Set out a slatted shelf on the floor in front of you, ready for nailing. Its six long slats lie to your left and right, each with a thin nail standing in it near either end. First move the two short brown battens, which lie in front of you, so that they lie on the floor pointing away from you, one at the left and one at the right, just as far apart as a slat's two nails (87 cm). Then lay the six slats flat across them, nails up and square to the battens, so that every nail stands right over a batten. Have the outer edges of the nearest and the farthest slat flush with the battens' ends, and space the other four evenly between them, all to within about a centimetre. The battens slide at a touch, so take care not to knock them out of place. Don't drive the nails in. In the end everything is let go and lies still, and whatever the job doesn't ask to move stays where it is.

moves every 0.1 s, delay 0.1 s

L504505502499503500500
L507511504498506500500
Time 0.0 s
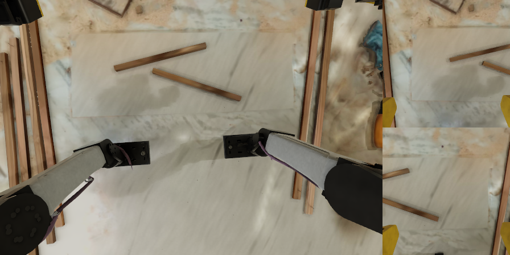C587 R568564309499590544600499505094 L426563301496588547600501506094

L516524509495513500495
L524534514493519500495
L533545520491526501491
L537552523491530501493
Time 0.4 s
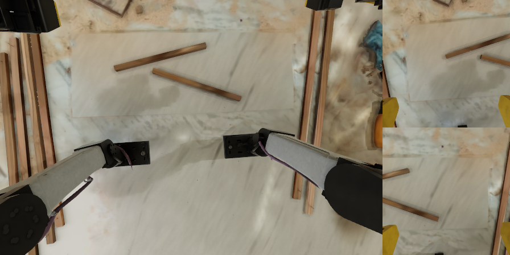C587 R568564309499590544600499505094 L431571303501591541600501494089

L539554525491533502491
L539554526492534502494
L540553526493534503491
L540554525493534503494
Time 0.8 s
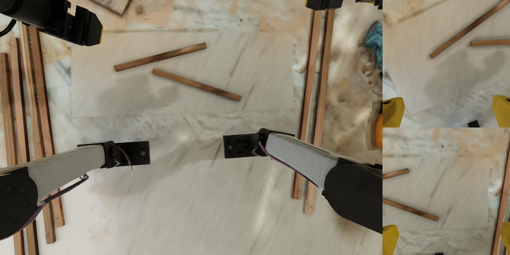C587 R568564309499590544600499505094 L443590310510596526593500463078

L540554524493534505491
L539554524493534505494
L538555523493535507491
L536555522493534508494
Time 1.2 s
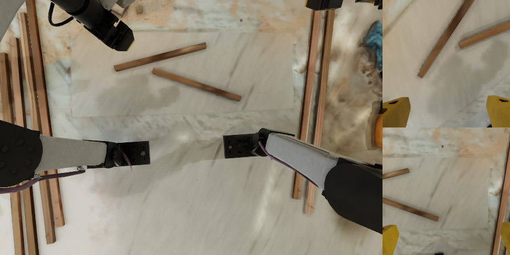C587 R568564309499590544600499505094 L456608317513598512575498434067

L535552524495534509491
L535550527497534509494
L531551525499532509493
L527555520498529509500
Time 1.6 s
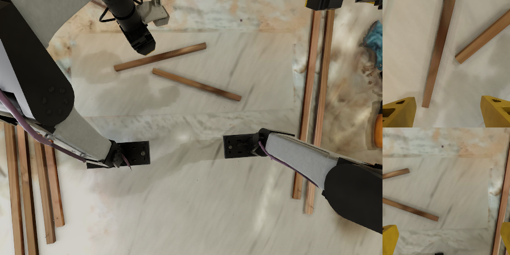C587 R568564309499590544600499505094 L468627324507600501548498413057

L517555513499521507500
L510552509500514505500
L503545506501508502500
L500542502500504501500
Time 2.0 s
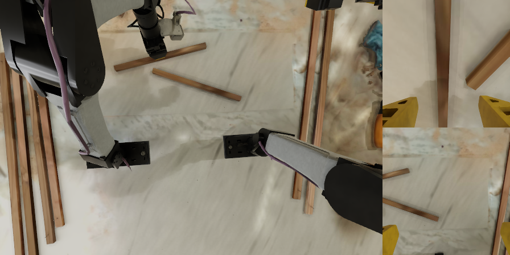C587 R568564309499590544600499505094 L474645328500600499530499405054

L500536498499503501500
L500529497
L500518496
L500511495
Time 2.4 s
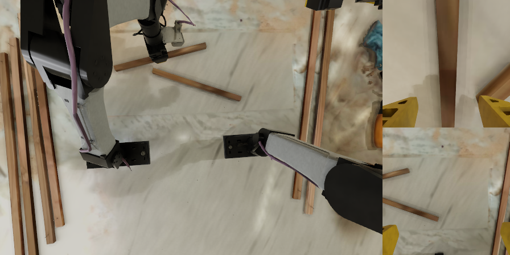C587 R568564309499590544600499505094 L474654329500600501528501404054

L500508493497501501500
L499507491496501501500
L498507489495501501500
L498507489495501501500
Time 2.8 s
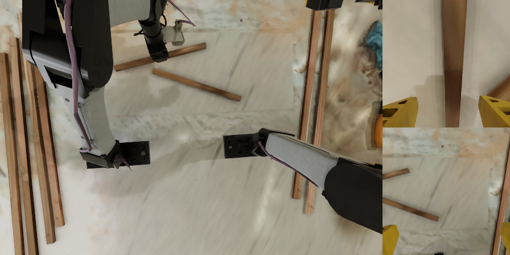C587 R568564309499590544600499505094 L474655331500600503528503404054

L498507489495501501500
L498508489495501501500
L498508489495501501500
L498507489495501501500
L498507489495501501500
L498507489495501501500
L498508488495501502500
L498513488494501502500
L497518489494502502500
L497524490494502502500
L497526492494502501500
L498525494496501501500
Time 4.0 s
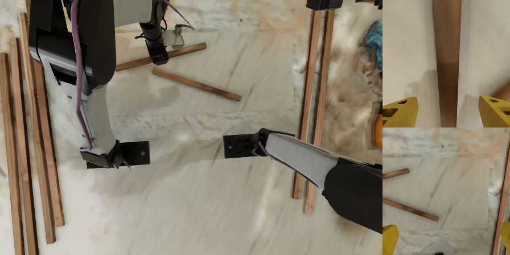C587 R568564309499590544600499505094 L473659329499600500527500404054

L498523495497501500500
L499520497
L499519497
L499514495
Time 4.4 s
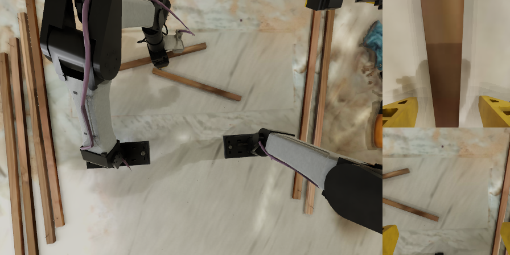C587 R568564309499590544600499505094 L473665329499600499526499404054

L499510494497501500500
L500506496498500500500
L501502499499500500500
L501502499499500500460
L500502499499500500460
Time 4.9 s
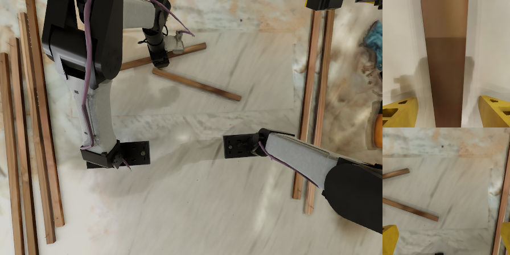C587 R568564309499590544600499505094 L474666329499600499526500403045

L500502498499500500464
L499502498499500500482
L500502498499500500482
L499502498499500500482
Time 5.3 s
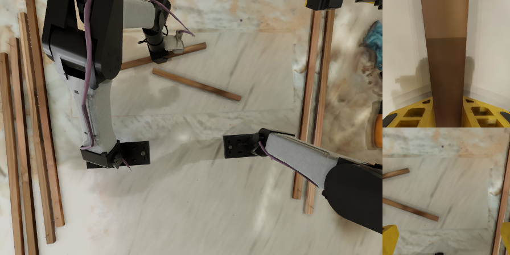C587 R568564309499590544600499505094 L474666330499600500526500403019

L499494498
L499486498
L500469498
L499451497
L499445499
L501444503
L502464504
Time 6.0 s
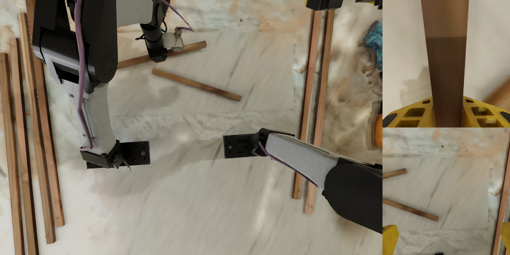C587 R568564309499590544600499505094 L473658329499600498526499404019

L500485499
L499497496
L499500497
L499500497
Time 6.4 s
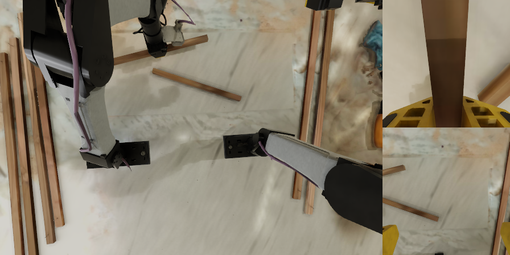C587 R568564309499590544600499505094 L474654330499600500526500403019

L499500497
L499500496
L499500496
L498500496
L498500497
L499500497
L499499497
L499499497
L499499497
L499499497
L500499497
L499499497
R495506499499497500500 L493499495498497500490
R490512498498494500500 L485499492498494500490
R478527496495487499493 L471499487498487500490
R468537495494480499493 L457496485500481500490
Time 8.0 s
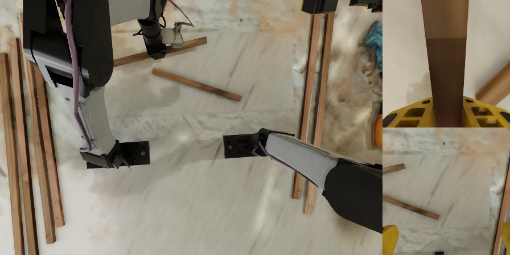C587 R567568309497591541600500507093 L472655327498600497528498404019

R458547494493474498490 L444489487503474499490
R454553494493470497494 L438483491506471499490
R451556495493468497491 L435483492507469499490
R451556497494467496493 L433486490507468499490
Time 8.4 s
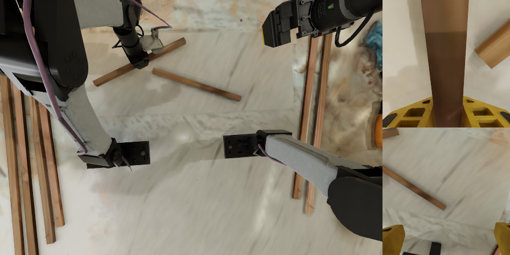C587 R553585305490596527594500534081 L453656319498600493551495414019

R451556498494467495490 L433489487505467500490
R451560499494467494493 L432490486505467500490
R452562499494468493490 L432490487505468500490
R453562499495468492493 L432490485505468501490
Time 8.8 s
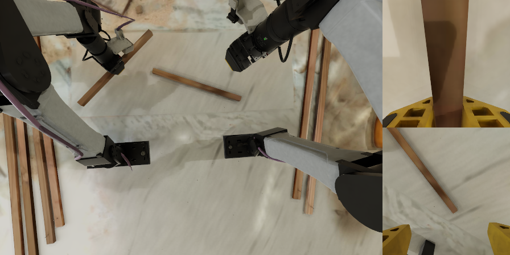C587 R537604302487598512576502565069 L430655312500600494578496437019

R453561500496468491490 L432490484504469501490
R453562499497468491493 L432490484504469501490
R458563499498471491492 L431490483504469501490
R463565498498473492495 L430489484504469502490
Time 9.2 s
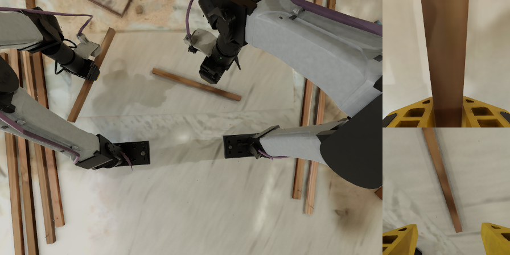C587 R520625301494600501550502587057 L408655305501600495594497467019

R477561500500481494500 L434492487503471502490
R487558501501488496500 L439497488502473501490
R496549503502494498500 L460513490500481499490
R498544504502497500500 L478525491499487498490
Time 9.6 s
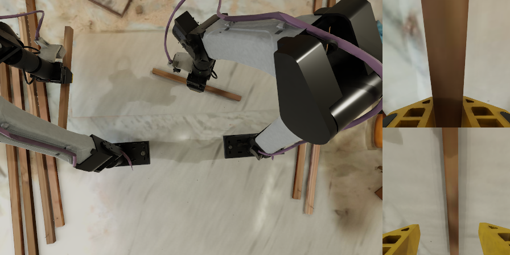C587 R512645299501600498533502595054 L385653300499600500600501498019

R498534503502497500500 L493526496499494498490
R499526501 L497520502500497500490
R500516500 L496510505
R501509498 L497504504
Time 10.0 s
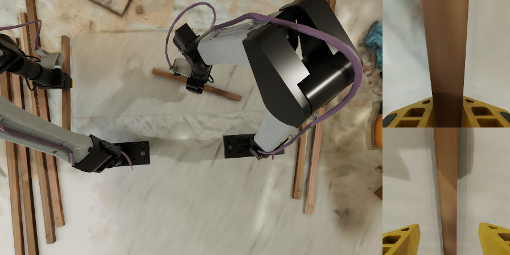C587 R512655301500600501532499595054 L382661297501600497600499505019

R503506495 L498503503
R504505493497499498500 L499502501
R505505492497499497500 L500503501
R505505492497499497500 L500503500
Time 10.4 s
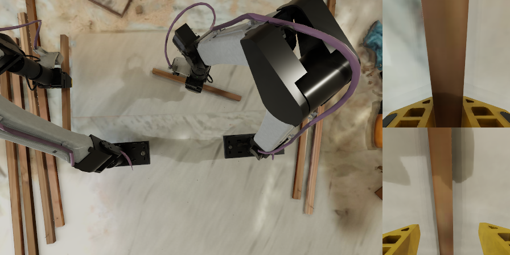C587 R511655302499600503531498595054 L382661298500600499600500505019

R505505492497499497500 L500503500
R505505492497499497500 L500502500
R505505492497499497500 L500502500
R505505492497499497500 L500502500
R505505492497499497500 L500502500
R505504493497499498500 L500502500
R505502495498499498500 L500502500
R504501496
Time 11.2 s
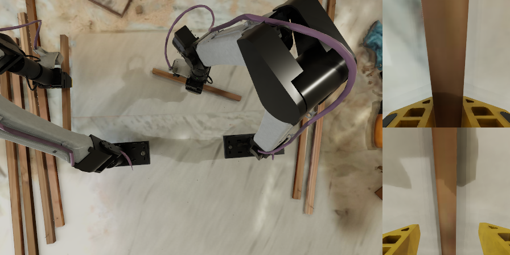C587 R511656301500600501531499595054 L382661298500600498600500506019

R504501496
R504501496
R503501496
R503500497
R503500497
R503500497
R503500497
R503500497
R502500497
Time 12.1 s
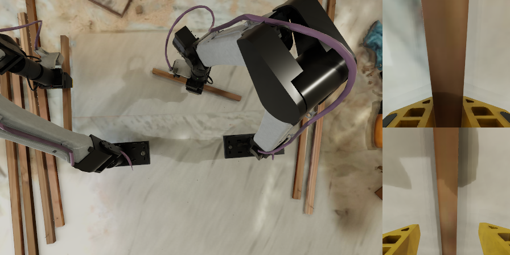C587 R512656301500600501530499595054 L382661298501600498600499506019

R502500498
hold
hold
hold
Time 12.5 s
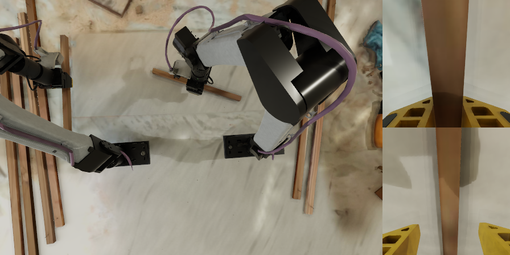C587 R512656300501600500530500595054 L382661298501600498600500506019

R501507499 L499504501
R501513500 L498507502
R500521501 L497510502
R499524503500501501500 L497511502
R497522505 L498511502
R496519506502501503500 L498510502
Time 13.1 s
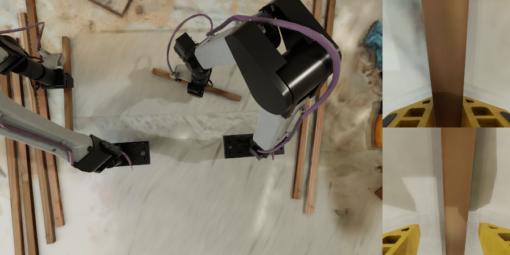C587 R513663299503600497530502595054 L381665299501600498600499506019

R495511507503501503460 L499506501
R495505507503501503460 L499503501
R496503504501501503465
R497503502501501502481
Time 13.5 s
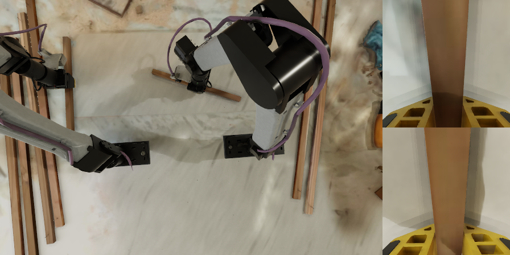C587 R513666300503600499530500595019 L381666299500600499600500506019

R497503502501501502482 L501501498
R497503502501501502482 L501501498
R497495503 L501501498
R497487503 L501501499
R497469502 L501501499
R497451503 L501501499
R496446504501501503490
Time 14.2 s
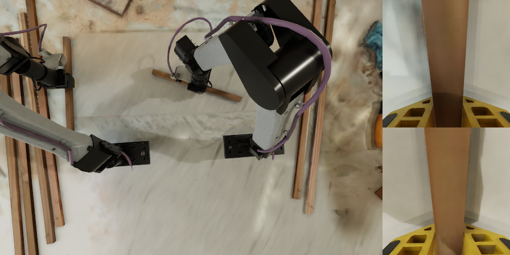C587 R513663299503600498530501595019 L381666299500600499600500506019

R495451506501501503490 L500501498
R496474503 L500501498
R498492500 L501501499
R498500500
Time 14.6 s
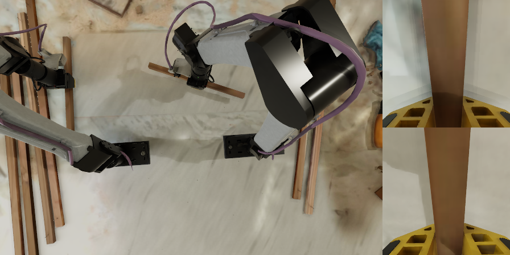C587 R513653300502600500530500595019 L381666299500600499600500506019

R497503501
R497502501 L500501498
R497501502 L500501498
R496499502
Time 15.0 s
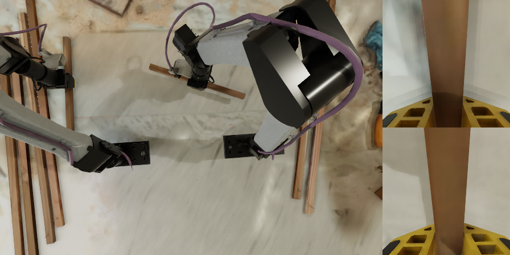C587 R513654300503600499530500595019 L381666299500600499600500506019

R496499502
R496499502
R496499502
R496499502
R496499502
R496498502
R497498502
R497498502
R497498502
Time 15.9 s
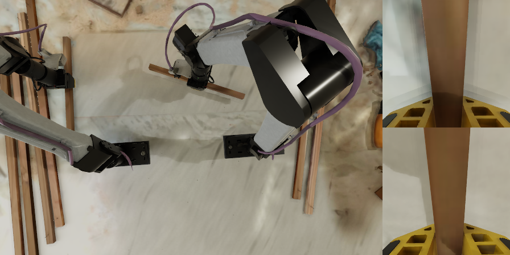C587 R512654300502600499530501595019 L381666299500600499600500506019

R497498502
R497498502
R506498503501503501490 L501497499500500499514
R514498504501507501490 L501493499500500499509
R535498507501515501490 L501490500500500500512
R552496509501521501490 L502486500
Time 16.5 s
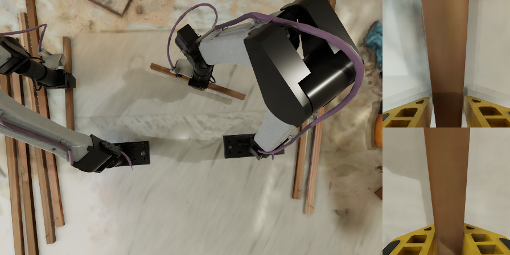C587 R515655300502600498533501594019 L381666299500600499600500506028

R567492513503528501490 L501482500501501500524
R573489517504532501490 L500477500501500500522
R575490518505533501490 L499469501501500500512
R577492517504533501490 L499463503
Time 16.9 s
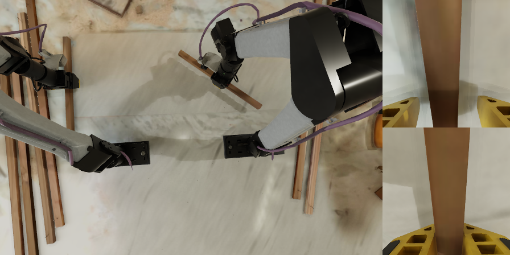C587 R538655302501600496561503580019 L382665298502600497600498506052

R578493515504533500490 L493448499
R579493515503532500490 L487436495503499502500
R578492515503531499490 L469444474503497502500
R579492518503530499490 L455458454502494502500
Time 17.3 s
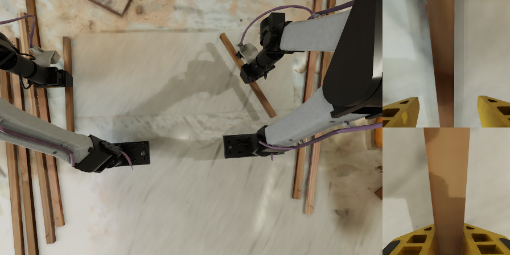C587 R566654306500600497587502549019 L380655297502600497600498506052

R578495516501530499490 L449478439501494500500
R576498510499530500490 L450489437500495499500
R554510505498522500490 L466503460
R533521501498515500490 L479517481
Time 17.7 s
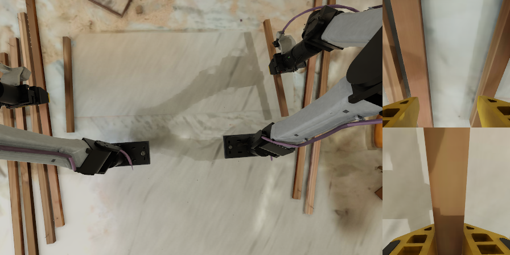C587 R593654312500600501599499516019 L364650277502600498598499518052

R511524498498507501490 L493523496501504500500
R503521501 L498521503501504500500
R504509505 L498509504
R503503506 L497501504
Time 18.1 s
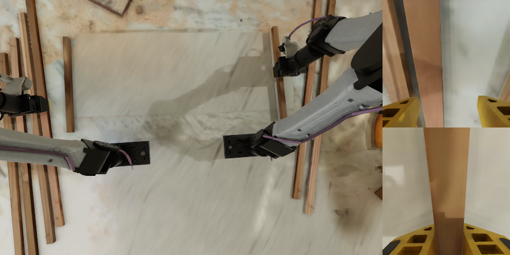C587 R597661311499600497600502508019 L361657273503600497599498516052

R502500505 L498498503
R502500503 L500498503
R501500502 L501498502
L501498502
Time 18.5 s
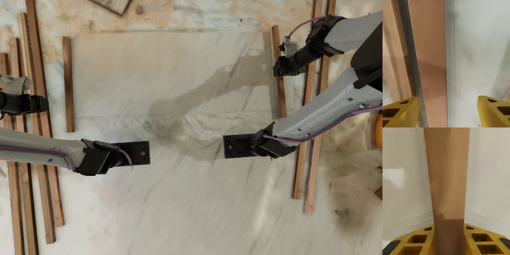C587 R598661312499600499600501508019 L360657274501600498599499516052

L502498502
L502498502
L502498501
L502498501
L502498501
L501497502
